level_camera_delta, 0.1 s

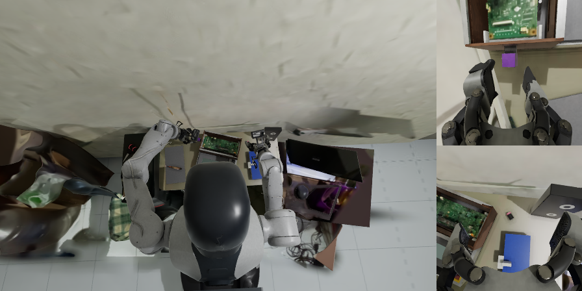R 200 1098 394, -16 57 80, 98 -2 20, 121. L -172 1228 448, 61 79 8, -22 26 -94, 37. Camera 1280, -1 95 31, 100 2 0

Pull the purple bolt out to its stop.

L504506500500500501501
